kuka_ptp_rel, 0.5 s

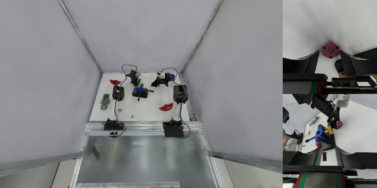R joints 4 123 81 2 -71 -7, 457 -114 123, 19 96 -20, 83 -27 -50, 45. L joints -20 148 129 -43 7 12, 541 94 17, 41 -27 -87, -55 -83 0, 77. Camera -146 2 970, 49 1 -87, -1 -100 -2

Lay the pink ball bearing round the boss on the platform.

R: GRIP(44.5)
L: PTP_REL {A1 0.01, A2 0.36, A3 0.71, A4 -0.62, A5 0.06, A6 0.00}
L: GRIP(24.2)
